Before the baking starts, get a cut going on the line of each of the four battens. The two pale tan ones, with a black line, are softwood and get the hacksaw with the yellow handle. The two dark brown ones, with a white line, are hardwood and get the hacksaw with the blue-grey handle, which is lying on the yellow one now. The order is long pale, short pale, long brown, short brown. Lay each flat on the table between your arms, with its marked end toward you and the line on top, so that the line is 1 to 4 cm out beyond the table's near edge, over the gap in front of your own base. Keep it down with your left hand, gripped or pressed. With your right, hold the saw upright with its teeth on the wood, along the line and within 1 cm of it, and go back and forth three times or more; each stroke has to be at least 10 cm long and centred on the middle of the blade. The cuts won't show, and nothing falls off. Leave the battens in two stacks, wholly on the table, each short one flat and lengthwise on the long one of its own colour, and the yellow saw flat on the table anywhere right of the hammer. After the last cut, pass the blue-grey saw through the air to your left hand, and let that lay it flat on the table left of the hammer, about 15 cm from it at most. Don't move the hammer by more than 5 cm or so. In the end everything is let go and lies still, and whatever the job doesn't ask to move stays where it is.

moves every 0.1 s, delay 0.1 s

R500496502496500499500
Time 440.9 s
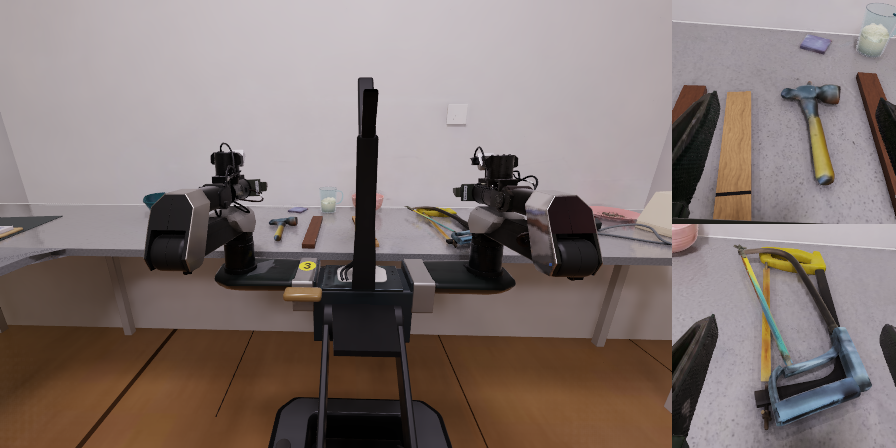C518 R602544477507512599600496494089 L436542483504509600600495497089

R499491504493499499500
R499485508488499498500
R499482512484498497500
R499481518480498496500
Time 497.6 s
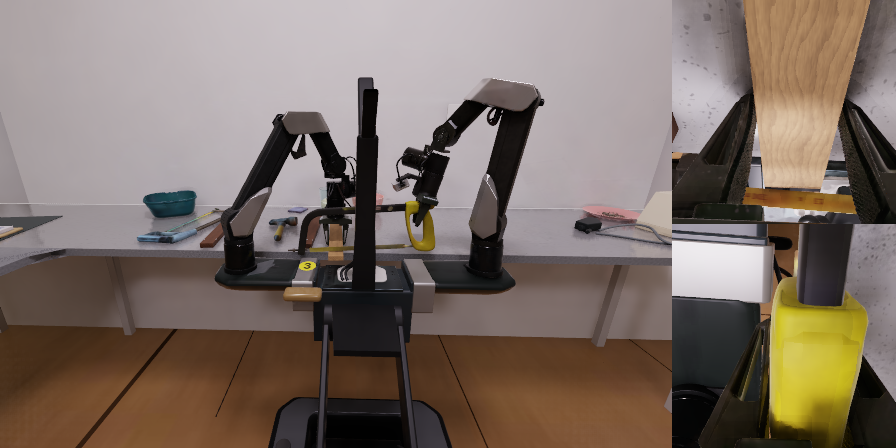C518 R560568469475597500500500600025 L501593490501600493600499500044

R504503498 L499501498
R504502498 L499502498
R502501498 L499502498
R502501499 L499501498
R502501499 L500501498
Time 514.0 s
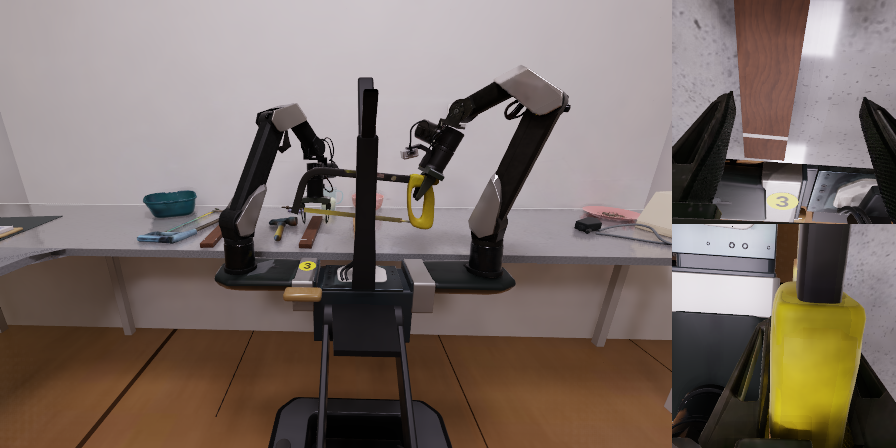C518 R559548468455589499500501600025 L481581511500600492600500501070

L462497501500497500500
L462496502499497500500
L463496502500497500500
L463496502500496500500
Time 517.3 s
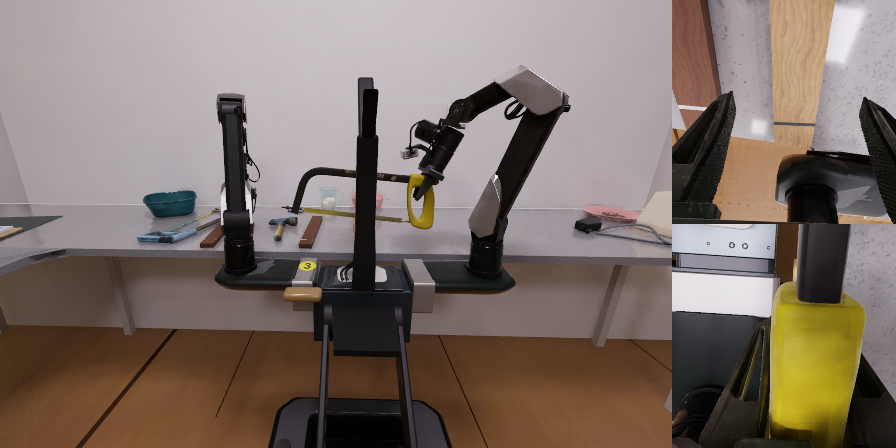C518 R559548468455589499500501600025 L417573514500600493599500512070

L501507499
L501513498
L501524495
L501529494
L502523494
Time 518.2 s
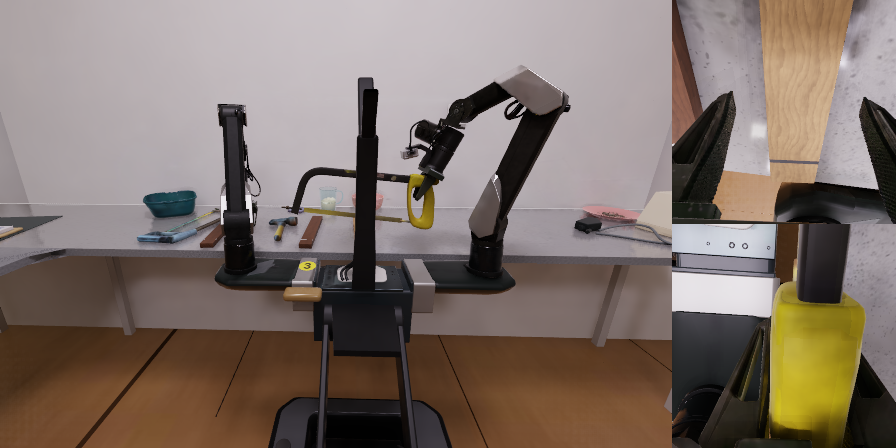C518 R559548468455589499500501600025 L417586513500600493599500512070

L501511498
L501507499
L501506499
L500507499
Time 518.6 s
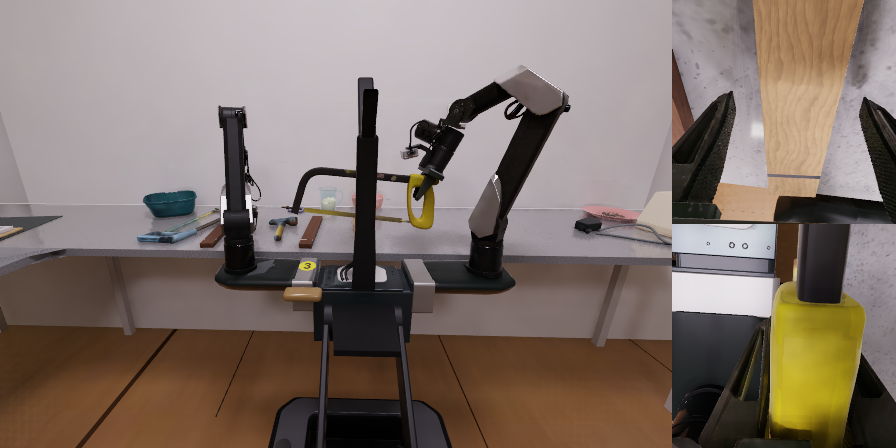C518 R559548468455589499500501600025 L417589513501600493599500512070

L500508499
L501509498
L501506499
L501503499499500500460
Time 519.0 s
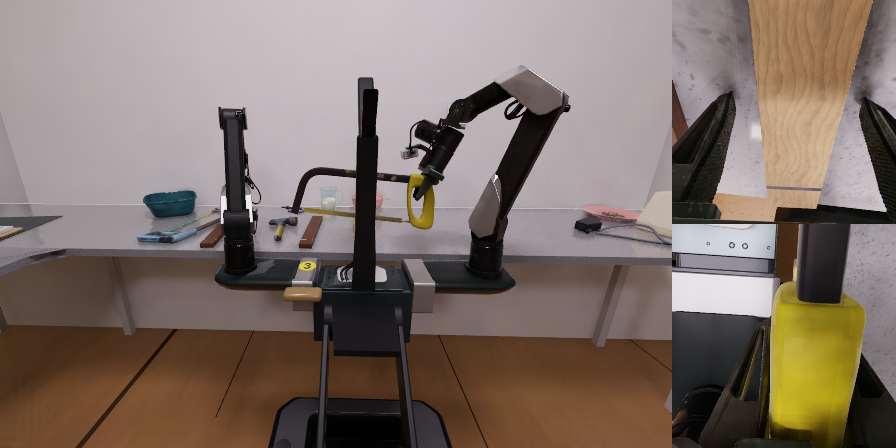C518 R559548468455589499500501600025 L418592512501600493599500512070

L500501500500500500460
L500501500500500500460
L500500500500500500460
L500500500500500501460
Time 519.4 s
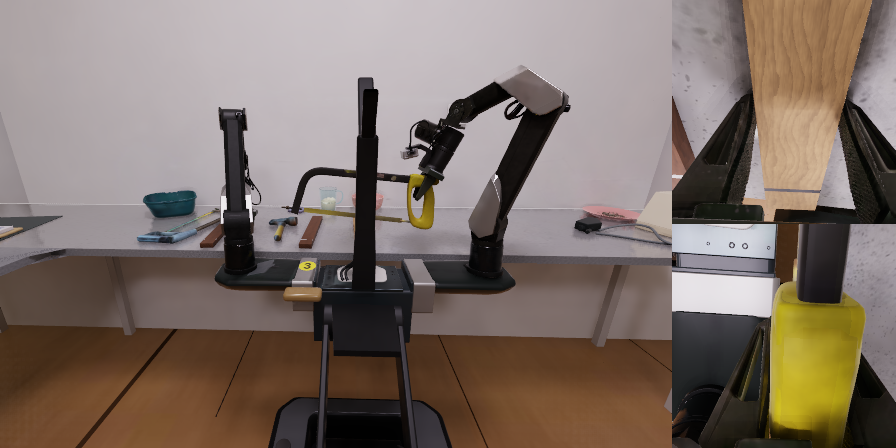C518 R559548468455589499500501600025 L418593512501600492599500512044

L500500500500500501460
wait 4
L500493500
L500486500
L505479497
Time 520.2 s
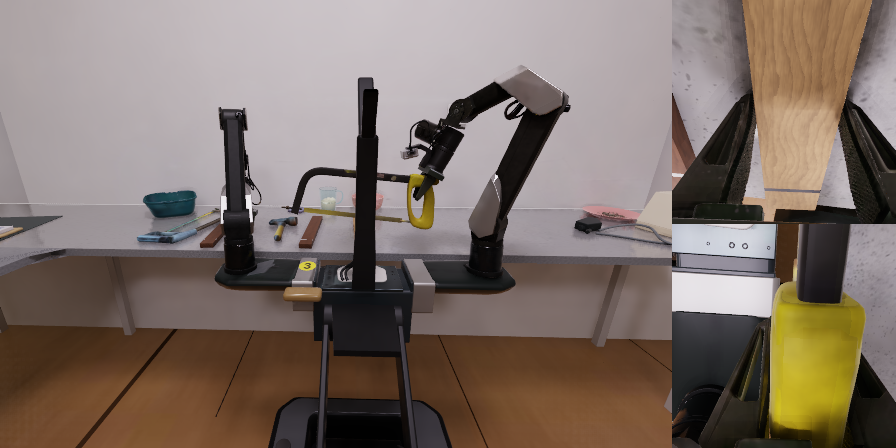C518 R559548468455589499500501600025 L418592512500600491599501512044

L509473499
L519475495
L525479493501502499490
L532486489501503499490
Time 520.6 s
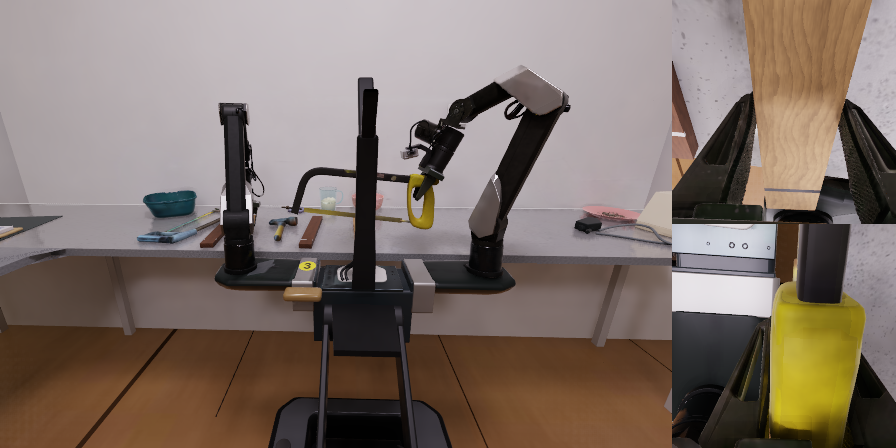C518 R559548468455589499500501600025 L422584511500600492599501512044

L534490487
L536494486500503499490
L536496487500504500490
L537498486500504500490
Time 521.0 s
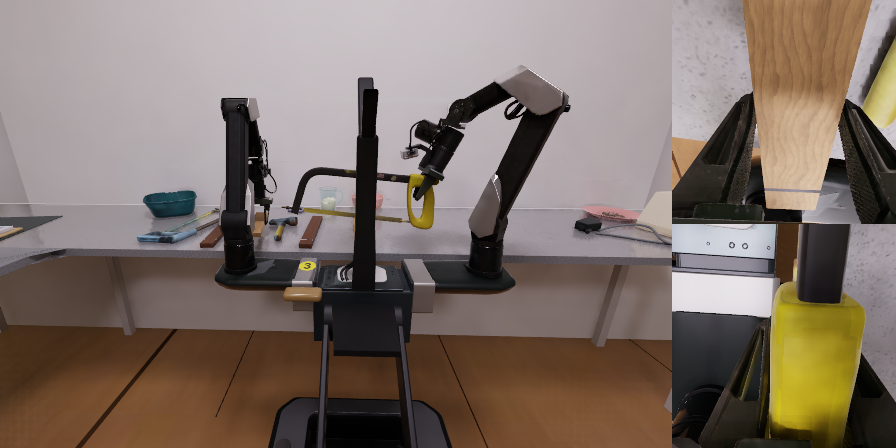C518 R559548468455589499500501600025 L437581506500600492599501510044

L537499486500504499490
L536499486500504499490
L536499487500503499490
L537498488500503499490
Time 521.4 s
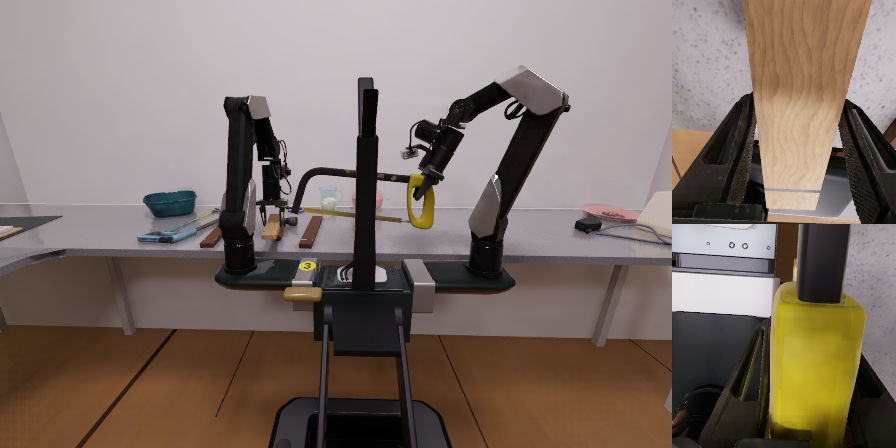C518 R559548468455589499500501600025 L449581502500600492600501508044

L537498488500504500490
L538499489500504500490
L538499491500504499490
L537500491499504499490
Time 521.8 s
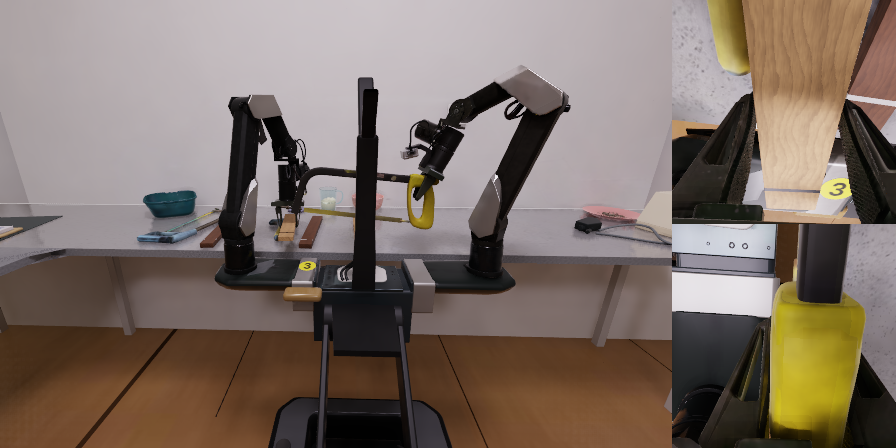C518 R559548468455589499500501600025 L463580498500600493600500506044

L537500491499503500490
L538500491
L538500491500503500490
R501503500500500499490 L536502491500504500490
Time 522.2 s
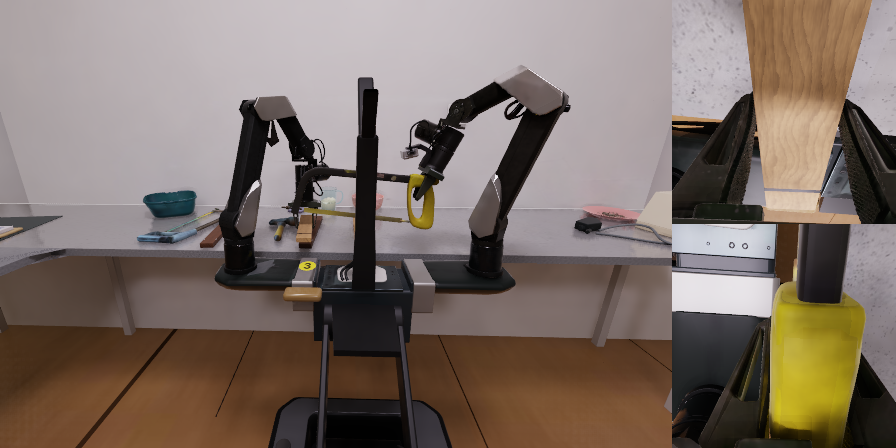C518 R559548468455589499500501600025 L478580495501600493600500504044

R501505500 L535505491499504500490
R501512500499500497490 L533511492
R502517499499500495490 L530515492
R502514499499500495490 L519512495
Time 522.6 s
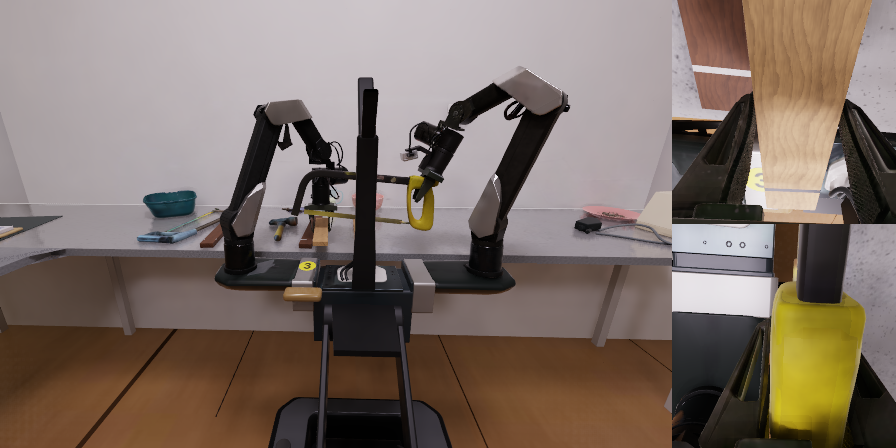C518 R559550468456590500501500600025 L490583492500600493600500502044

R502514498499499496490 L515511496
R501515499499499496490 L514511497500501500490
R502516498499500495490 L515510497
R502513498499500496490 L511509497
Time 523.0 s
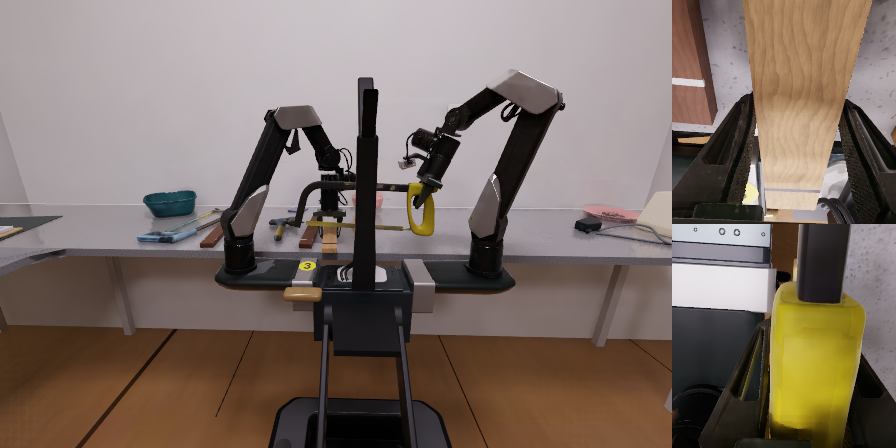C518 R559555468461592500501500600025 L497587491500600493600500500044

R501511498499499497490 L508507498
R501511498499499497490 L506506498
R502511498499500497490 L505506498
R502511498499500497490 L505506499
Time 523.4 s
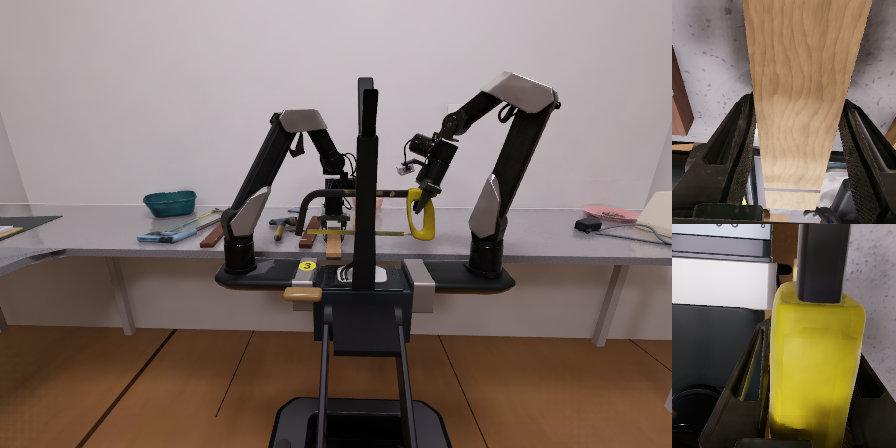C518 R560559468464593500500500600025 L500590490500600493600500500044

R501508499499500497490 L503505499
R501508499499500497490 L502505499
R501509498499500497490 L501505499
R502507498 L500504499
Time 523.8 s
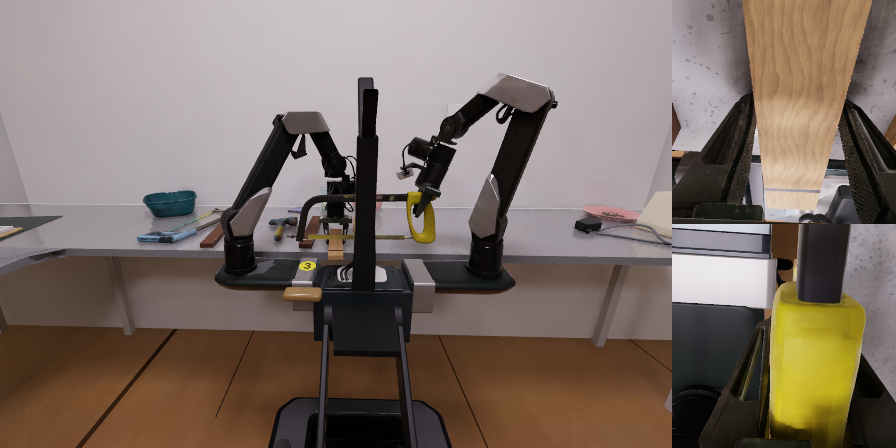C518 R560561468466594500501501600025 L501592490501600493600499500044

R502504498 L499502499
R501502499
R501502499
R501502499
R501502499
R501501499
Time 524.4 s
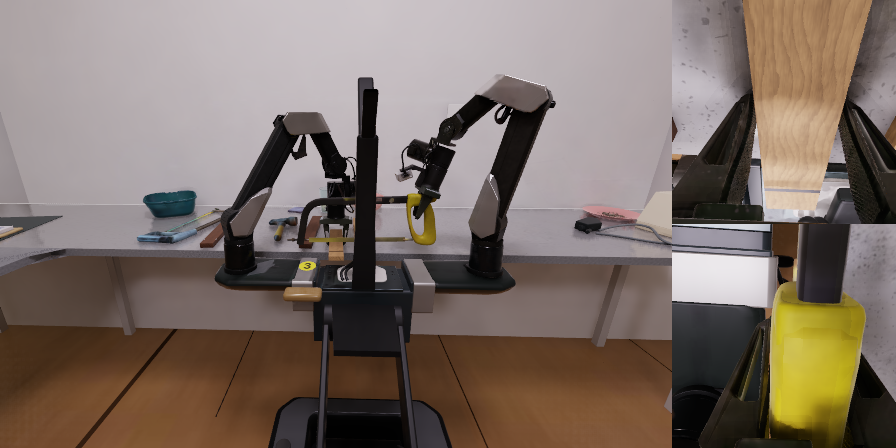C518 R560562468467594499501501600025 L501593490501600493600499500044

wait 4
R501505500500500499490
R502509500500500498490
R502511500500500497490
R501509500500500497490
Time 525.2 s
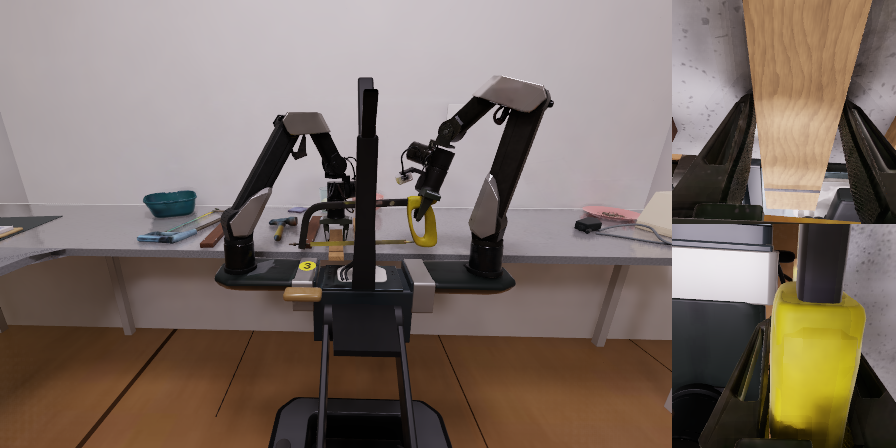C518 R561564468469595499501501600025 L501593490501600493600499500044

R501508500500499497490
R501508500500500496490
R501506500
R502506499500500497490
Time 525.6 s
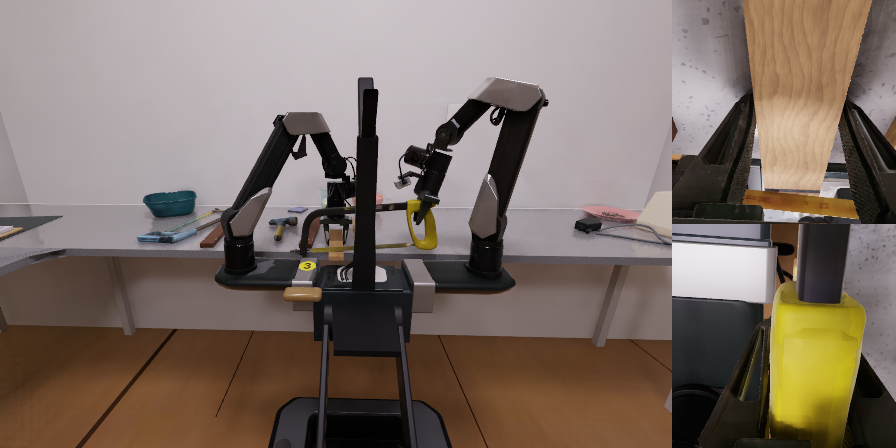C518 R560566468472596499500501600025 L501593490501600493600499500044

R504507499500500496490
R504506499499500496490
R504504499499500497490
R504503499
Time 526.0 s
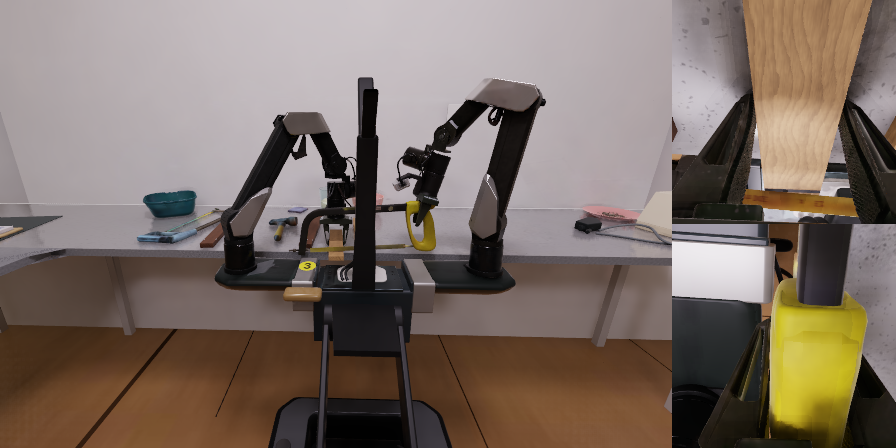C518 R560568468474596500500500600025 L501593490501600493600499500044

R504502499
R504502498
R504502498
R503502499
R502502499
R502501499
hold
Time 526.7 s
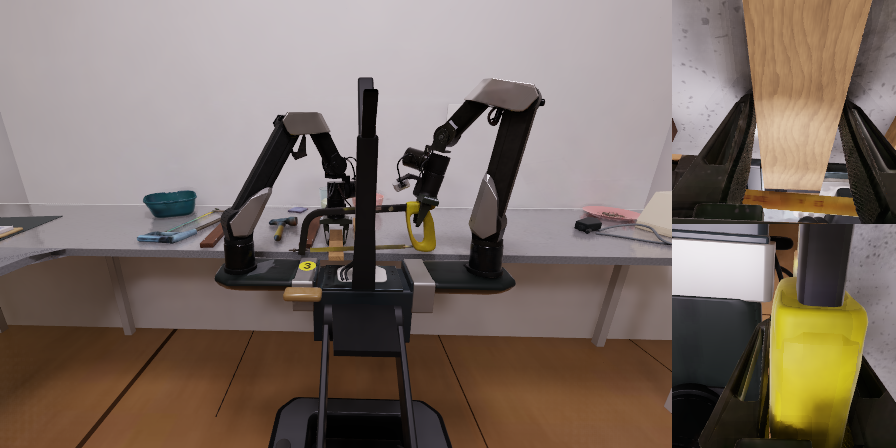C518 R561568468475597500500500600025 L501593490501600493600499500044

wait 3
R489500501500500500504
R478500503
R465500503
R457500503
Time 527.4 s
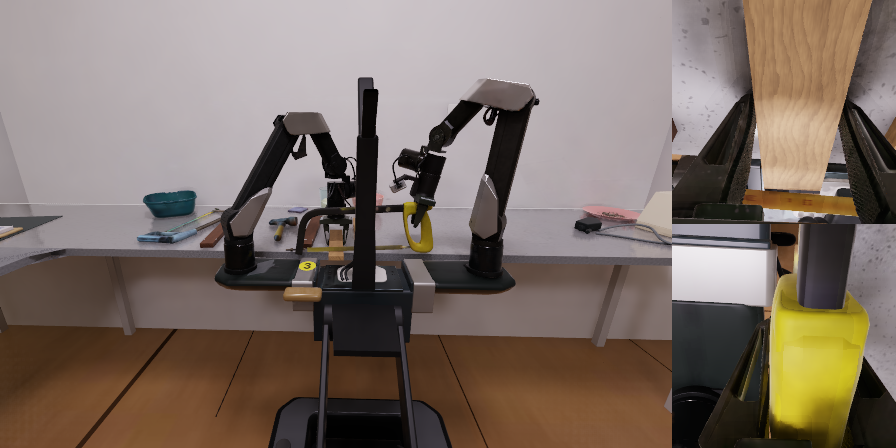C518 R558568468477597499502501600025 L501593490501600493600499500044

R455500501
R455500501
R455500500500498501500
R455500500
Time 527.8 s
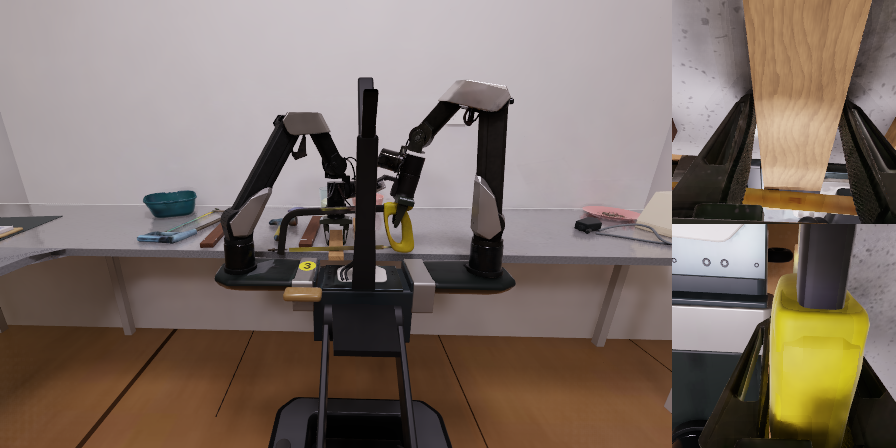C518 R541569469477597500501501600025 L501593490501600493600499500044

R459500500
R464501500
R488500499
R511500499
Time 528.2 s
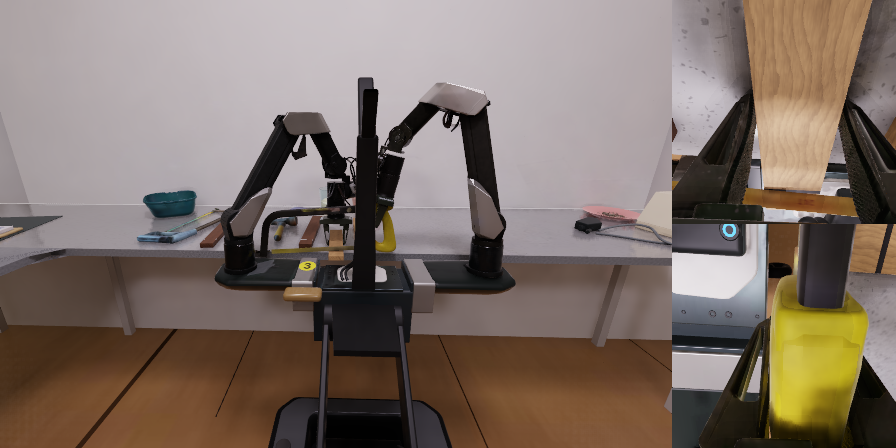C518 R530569469477597500501501600025 L501593490501600493600499500044

R529498500
R537496500
R537494501
R537494502
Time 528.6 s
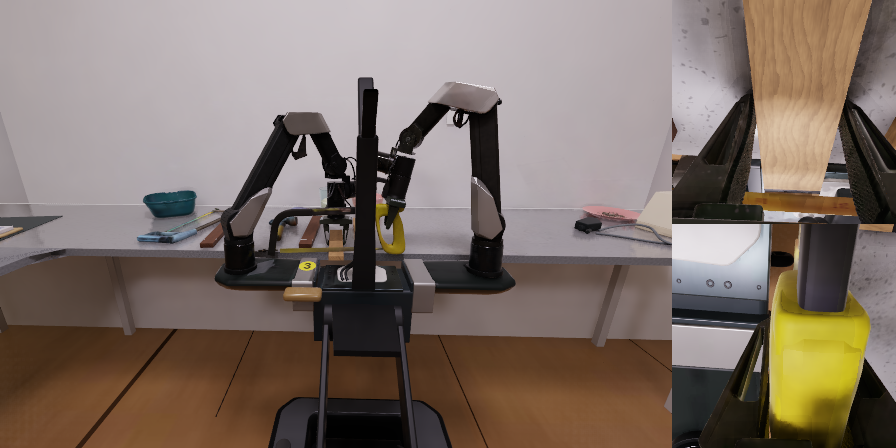C518 R541570468479598498499501600025 L501593490501600493600499500044

R536494503
R536494503501502502500
R532494502501502502500
R528494502501502503500
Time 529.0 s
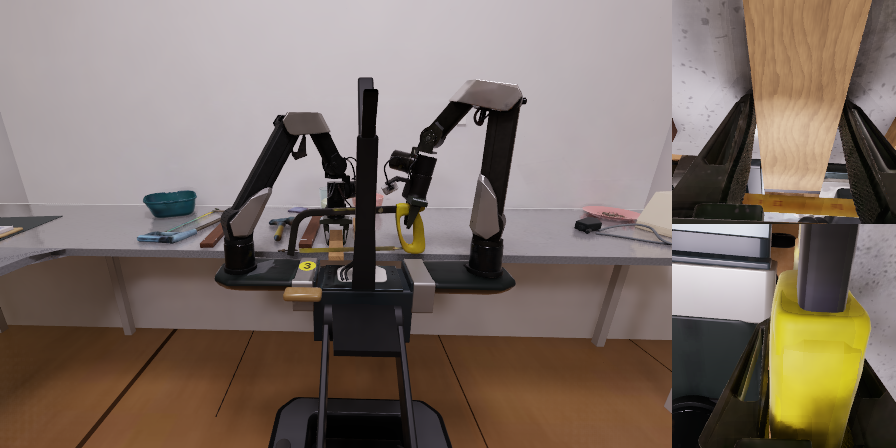C518 R556569468479598498499502600025 L501593490501600493600499500044

R504495503501502503500
R482496503501502502500
R464497504502500502500
R457499503501498503500
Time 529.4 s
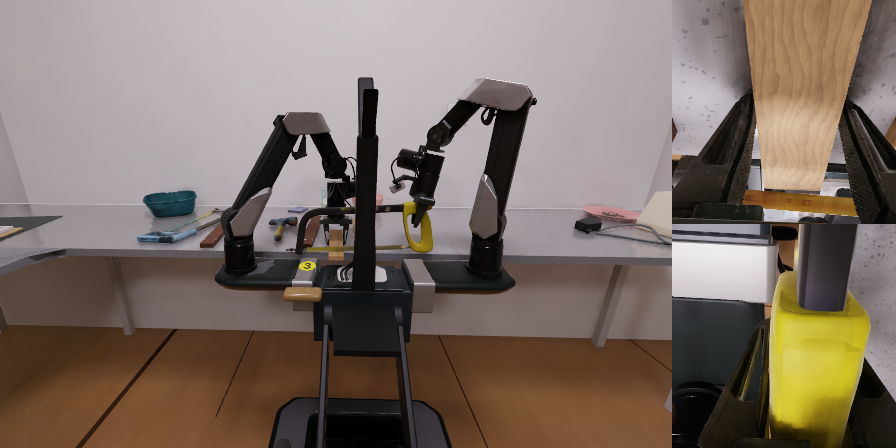C518 R558568468479598499502502600025 L501593490501600493600499500044

R455500501501498502500
R455500500
R454500500
R455501500
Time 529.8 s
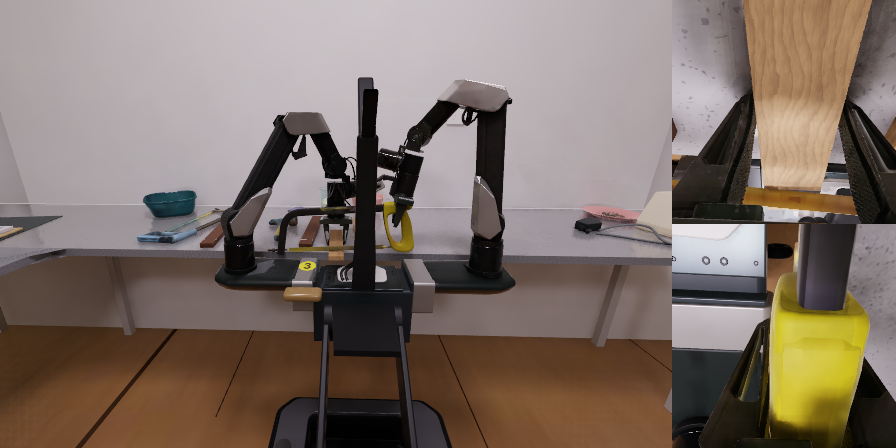C518 R543568469479598500502500600025 L501593490501600493600499500044

R460501500
R464501499
R489501499
R511500499
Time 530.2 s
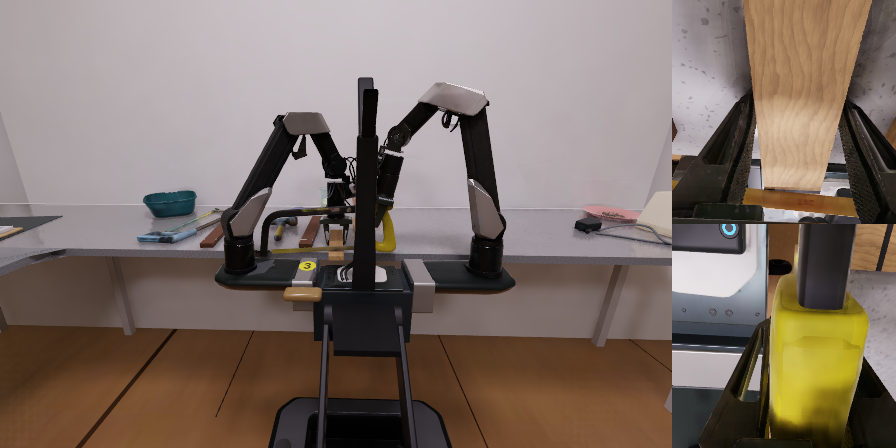C518 R530569469478598500501500600025 L501593490501600493600499500044

R529498500
R536496501
R537494502
R537494502501501503500
